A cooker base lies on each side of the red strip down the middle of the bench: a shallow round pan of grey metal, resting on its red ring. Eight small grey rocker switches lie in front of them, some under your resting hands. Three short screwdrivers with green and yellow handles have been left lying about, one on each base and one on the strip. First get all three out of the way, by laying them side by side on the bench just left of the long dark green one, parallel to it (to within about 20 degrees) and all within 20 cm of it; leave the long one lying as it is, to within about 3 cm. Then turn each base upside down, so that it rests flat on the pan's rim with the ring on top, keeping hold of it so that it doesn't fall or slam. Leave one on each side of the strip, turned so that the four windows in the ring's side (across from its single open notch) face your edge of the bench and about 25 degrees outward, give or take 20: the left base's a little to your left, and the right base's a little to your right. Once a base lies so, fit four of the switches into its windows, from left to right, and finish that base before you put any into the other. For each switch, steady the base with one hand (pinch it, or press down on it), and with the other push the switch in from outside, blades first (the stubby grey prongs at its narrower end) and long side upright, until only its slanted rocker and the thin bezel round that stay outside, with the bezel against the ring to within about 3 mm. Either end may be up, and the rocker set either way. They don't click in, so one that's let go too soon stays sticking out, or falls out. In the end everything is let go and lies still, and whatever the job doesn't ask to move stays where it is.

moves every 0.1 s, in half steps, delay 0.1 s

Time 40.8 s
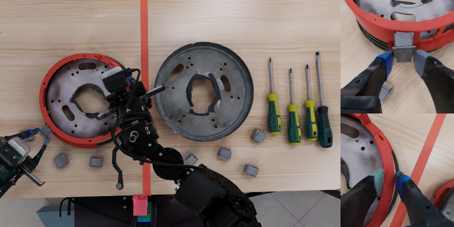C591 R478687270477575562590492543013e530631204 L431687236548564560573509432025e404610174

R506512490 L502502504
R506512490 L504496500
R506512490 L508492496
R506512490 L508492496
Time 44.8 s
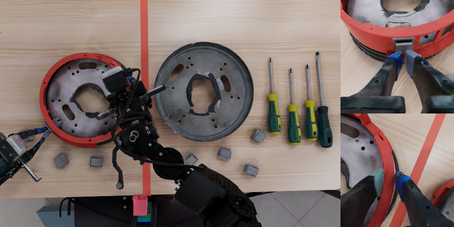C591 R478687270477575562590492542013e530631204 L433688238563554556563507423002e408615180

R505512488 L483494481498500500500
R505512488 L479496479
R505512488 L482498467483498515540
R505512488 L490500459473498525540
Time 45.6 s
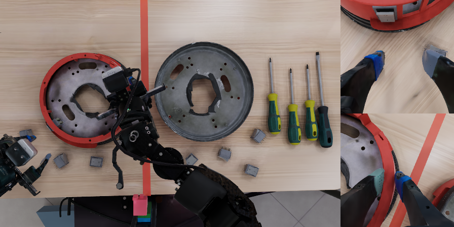C591 R478687270477575562590492542013e530631204 L432689226533589532566502425047e403605176

R505512488 L538494464452496550500
R505512488 L540496466454496546500
R505512488 L531496475466498532500
R505512488 L523498483477498519500
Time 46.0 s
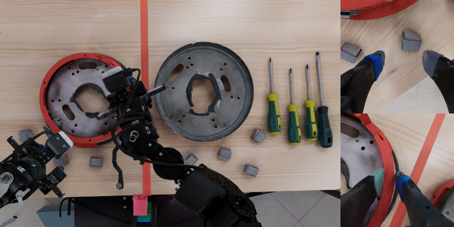C591 R478687270477575562590492542013e530631204 L438689220501600502568501427047e405610182

R505512488 L504500490487498511500
R505512488 L502502494
R505512488 L494502494
R505512488 L494502496
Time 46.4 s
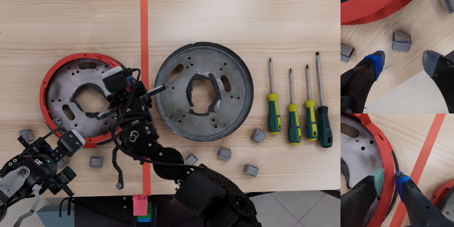C591 R478687270477575562590492542013e530631204 L439688219497600498568500427047e408613184

R505512488 L496500496
R505512488 L496500496
R505512488 L498500496
R505512488
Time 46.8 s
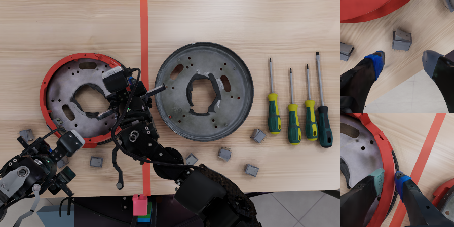C591 R478687270477575562590492542013e530631204 L439689219496600497569500427047e408613185

R505512488 L498510498
R505512488 L498520498
R505512488 L498536498
R505512488 L498548496
R505512488 L498544494
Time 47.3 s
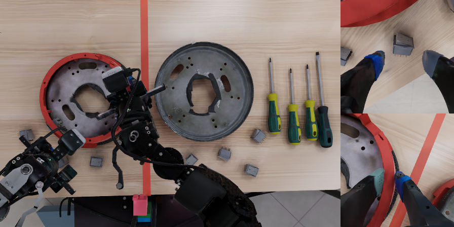C591 R478687270477575562590492542013e530631204 L439694219497600497569501428047e409615185

R505512488 L498536494
R505512488 L498524496e510518490
R505512488 L498516496e509514488
R505512488 L502508498500502498460
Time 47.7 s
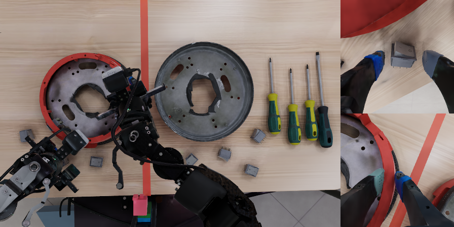C591 R478687270477575562590492542013e530631204 L439699218497600497569500428047e411618185

R505512488 L500502500500502500460
R505512488 L500500500500502500467
R505512488 L500500500502502500472
R505512488 L500500500502502500472
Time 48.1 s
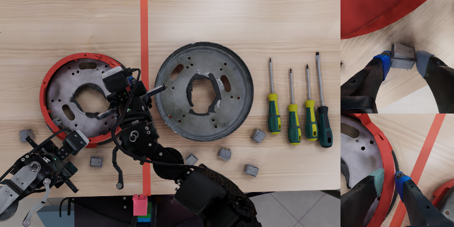C591 R478687270477575562590492542013e530631204 L439700218496600497569500427030e411619184

R505512488 L498502500500500500472
R505512488 L498492500
R505512488 L500482502502498498490
R505512488 L493450512516490495490
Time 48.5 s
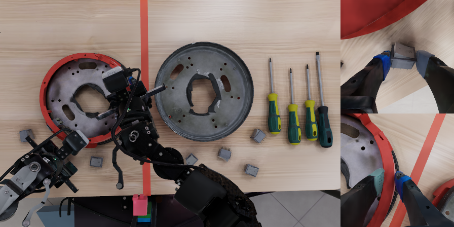C591 R478687270477575562590492542013e530631204 L439699218497600498568501427030e410616183

R505512488 L487424517528480493490
R505512488 L479412523545470488490
R505512488 L483412523555464483490
R505512488 L474450503559458483490
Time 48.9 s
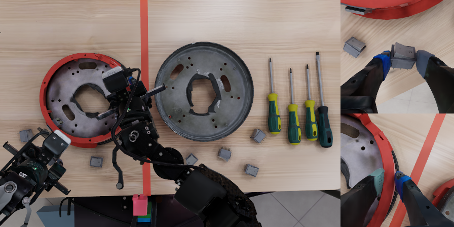C591 R478687270477575562590492542013e530631204 L434683223502596527582514445030e404607176

R505512488 L475488487563456483490
R505512488 L470522461559454483490
R505512488 L464536452559454483490
R505512488 L458546452561452485490
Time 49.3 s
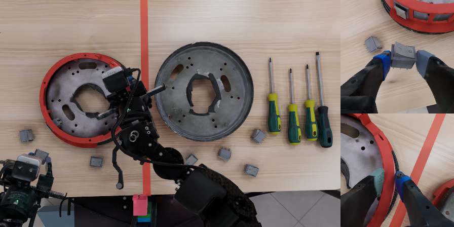C591 R478687270477575562590492542013e530631204 L430682222499572569597518482030e404604166

R505512488 L460548452563450485490e562596415
R505512488 L460548456557452485490e582598416
R504512490 L458546460553454484490
R505512488 L465542472534468492490
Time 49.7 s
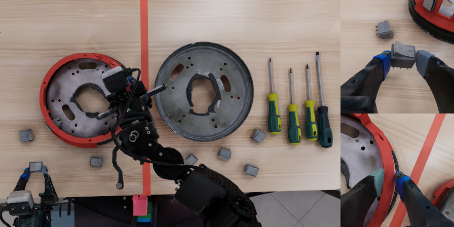C591 R478687270477575562590492542013e530631204 L424690214481538591598503519030e415619155

R505512488 L477540483518480497490
R505512488 L484520499510492500490
R505512488 L492514504
R505512488 L496504504502500502520
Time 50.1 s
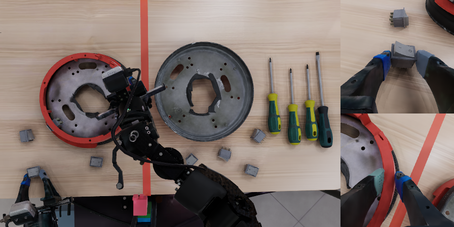C591 R478687270477575562590492542013e530631204 L421696212474531592596500527030e424628153

R505512488 L500502504502498500520
R505512488 L500502502500498500516
R505512488
R505512488 L500490504
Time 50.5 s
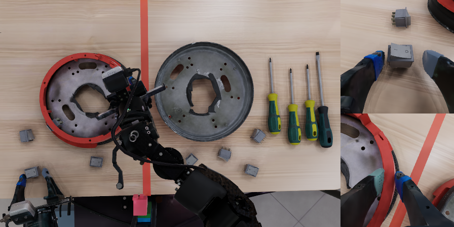C591 R478687270477575562590492542013e530631204 L421696212473530591596501528048e424628153

R505512488 L502480504500502500500
R505512488 L500472502488512507495
R505512488 L498470500473522515495
R505512488 L502472504459536524500
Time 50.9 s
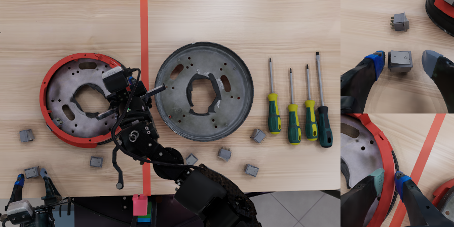C591 R478687270477575562590492542013e530631204 L420692212477537590597508521044e417621154

R505512488 L512482503449546528500e426418531
R505512488 L510484502442550531500e436416545
R505512488 L508484502442550531500
R505512488 L506482506442552531500
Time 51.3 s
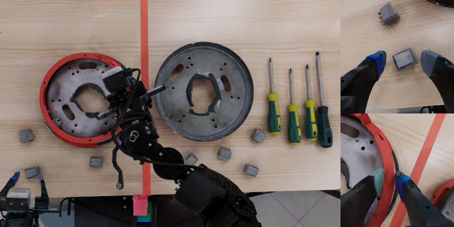C591 R478687270477575562590492542013e530631204 L421691211494569572593529479044e405607160

R504512490 L506480506442552531500
R505512488 L508480506444550531500
R505512488 L508482508444550531500
R505512488 L506482508444550531500
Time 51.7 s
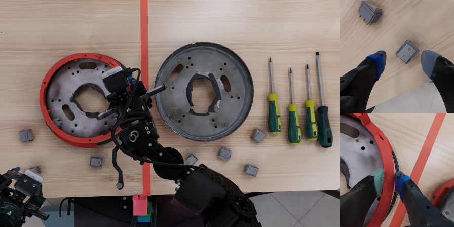C591 R478687270477575562590492542013e530631204 L422689210496593537570529435044e401599169

R505512488 L501480512444552533500
R505512488 L507480516449550530500
R505512488 L507482518451546528500
R505512488 L501488514465532520500
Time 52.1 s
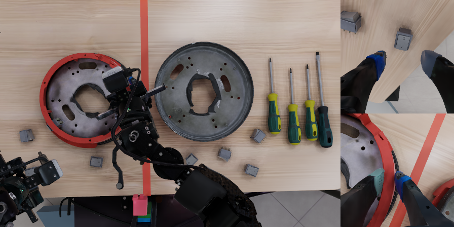C591 R478687270477575562590492542013e530631204 L422685211481598501536508407044e403605174

R505512488 L501492512477522513500
R505512488 L498498502488510507500
R505512488
R505512488
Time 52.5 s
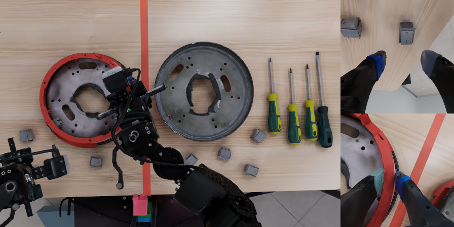C591 R478687270477575562590492542013e530631204 L422684213475597494527501404044e405611178

R505512488
R505512488
R505512488
R505512488
R505512488
R505512488 L498510498
R505512488 L498520496
R505512488 L494536490
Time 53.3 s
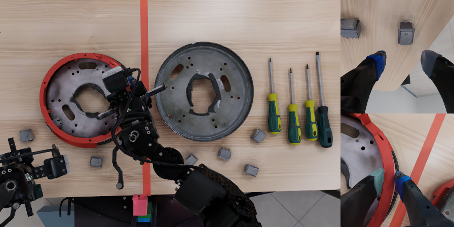C591 R478687270477575562590492542013e530631204 L422686213475597494527501404044e406612178

R505512488 L491548486
R505512488 L491544486
R505512488 L490536490500496500500e504504508
R505512488 L494524494e500498510
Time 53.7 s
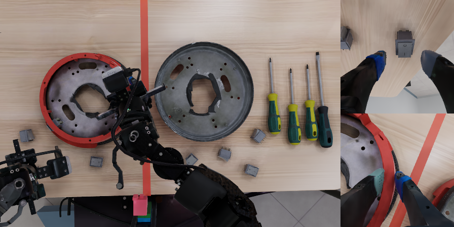C591 R478687270477575562590492542013e530631204 L421694210476597493527499404044e407614178

R505512488 L492514498
R505512488 L494504504502500502460
R505512488 L498500502502500502460
R505512488 L500500502502500500471
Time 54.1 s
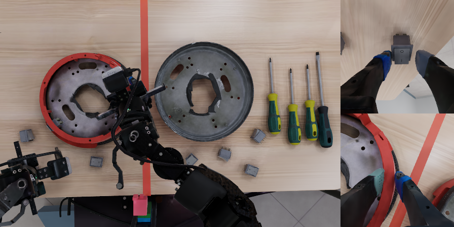C591 R478687270477575562590492542013e530631204 L420696210476597492528500404024e407614179

R505512488 L502500502502500500477
R505512488 L500500502500500500477
R505512488 L500500500500500500477
R505514488 L500490502502500498490
R505516486 L498480502504498496490
R507518484 L486448507513490487490
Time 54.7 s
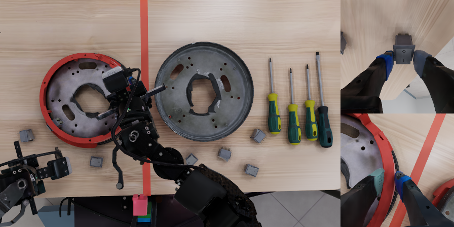C591 R478687270477575562590492542013e530631204 L420694210476597494528501404024e405609177

R507520484 L477422513523482475490
R507520482 L471416519536474466490
R507520482 L483426519540470456490
R507520482 L505462520542466452490
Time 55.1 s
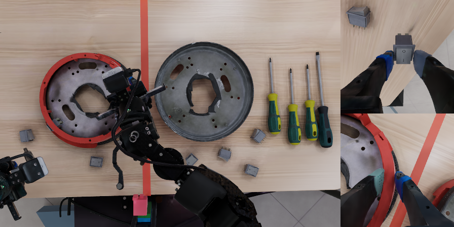C591 R478687270477574563590492542013e530631204 L417680214502599515546512412024e400595172

R507520482494500498490 L525492523546464450490
R509520482494500498490 L543518514545464446490
R507520482494500498490 L539526512542462448490
R507520482492500498490 L545530516545462446490
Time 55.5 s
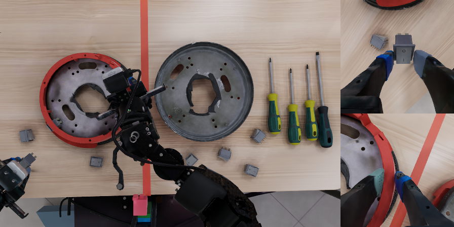C591 R478687270477574563590492542013e530632204 L426679221529580552572517433024e400592170

R507520482492500498490 L547532516545462446490
R507520482492500498490 L537528518536468456490
R507520482492500498490 L531524521528474465490
R507520482492500498490 L517516521515484483490
